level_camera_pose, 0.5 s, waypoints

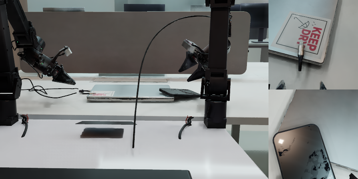R 196 195 1186, -75 66 -1, -22 -24 95, 88. L -231 217 1150, 79 58 20, 26 -3 -97, 33. Camera 292, 0 21 98, 100 0 0
R549549547425566499478476595088 L442554538579558520526497403033

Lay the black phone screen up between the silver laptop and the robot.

R545551547440574470445490583088 L442554538579557520526498403031
